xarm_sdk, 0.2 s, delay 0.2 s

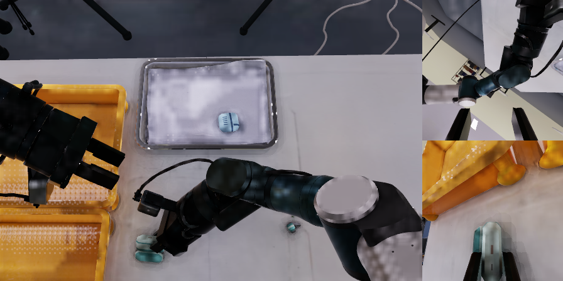R 245 106 27, -35 68 -64, 83 -10 -55, 22. L 307 137 341, -30 -82 -49, 81 6 -59, 47. Camera 131 -6 860, 39 -1 -92, -1 -100 0
right.set_servo_cartesian([245.3, 106.4, 27.3, -139.3, -32.2, 58.5])
right.set_gripper_position(386)
left.set_servo_cartesian([307.0, 137.5, 340.5, -129.7, 40.2, 131.9])
left.set_gripper_position(820)

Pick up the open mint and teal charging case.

right.set_servo_cartesian([245.5, 107.0, 45.1, -139.3, -32.1, 58.4])
right.set_gripper_position(0)
left.set_servo_cartesian([306.9, 137.3, 340.6, -129.6, 40.3, 131.9])
left.set_gripper_position(838)
